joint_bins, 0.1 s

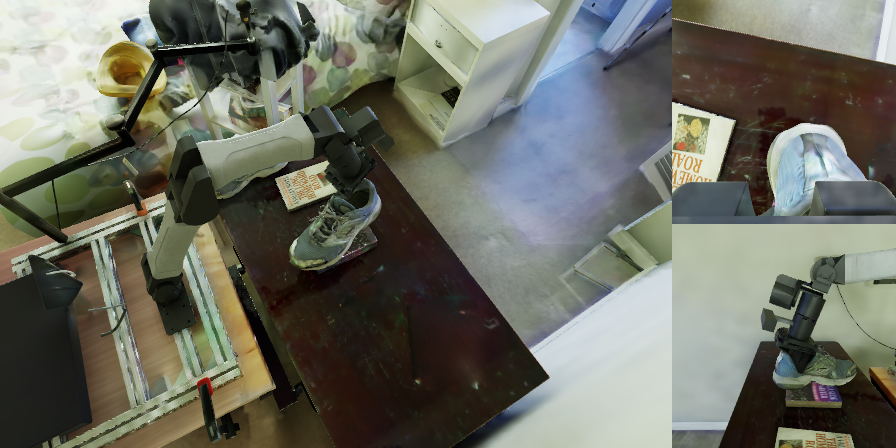R joints 0 124 117 -63 -1 -14, 461 -7 142, 34 2 -94, 24 -97 7, 9. Camera 234 -416 932, 20 40 -90, 90 -44 0

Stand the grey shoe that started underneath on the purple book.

128 134 132 128 131 134 0
